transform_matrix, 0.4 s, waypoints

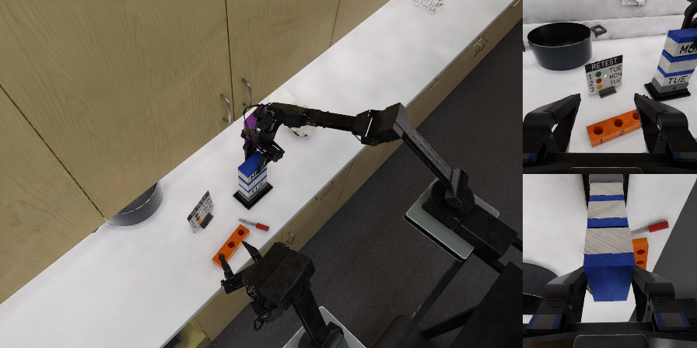R 517 9 178, -4 39 -92, -100 -3 3, 45. L 347 258 199, 95 -24 -21, -25 -97 1, 65. Camera 29 487 1264, 35 -37 -86, -71 -70 1
right matrix: 0.013 -0.999 -0.039 0.517 -0.919 -0.027 0.393 0.009 -0.394 0.031 -0.919 0.178; gripper: 0.045
left matrix: 0.206 -0.246 0.947 0.347 -0.042 -0.969 -0.242 0.258 0.978 0.010 -0.210 0.199; gripper: 0.065

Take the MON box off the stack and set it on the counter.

right matrix: 0.009 -1.000 -0.025 0.433 -0.917 -0.019 0.399 -0.079 -0.399 0.020 -0.917 0.177; gripper: 0.035
left matrix: 0.207 -0.245 0.947 0.347 -0.042 -0.969 -0.242 0.258 0.977 0.010 -0.211 0.200
